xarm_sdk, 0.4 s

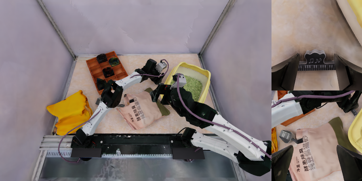R 212 -131 267, 84 35 -40, 16 -89 -43, 89. L 477 -177 31, 40 -69 -60, -86 -51 1, 67. Camera -117 -26 874, 50 3 -87, 0 -100 -4
right.set_servo_cartesian([211.9, -131.1, 267.3, -132.8, -53.6, -30.6])
right.set_gripper_position(850)
left.set_servo_cartesian([477.5, -176.6, 31.2, 178.7, -53.0, -58.5])
left.set_gripper_position(644)

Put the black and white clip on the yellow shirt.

right.set_servo_cartesian([212.0, -131.1, 267.3, -132.8, -53.6, -30.6])
left.set_servo_cartesian([481.9, -177.5, 22.7, 179.4, -54.3, -58.0])
left.set_gripper_position(631)
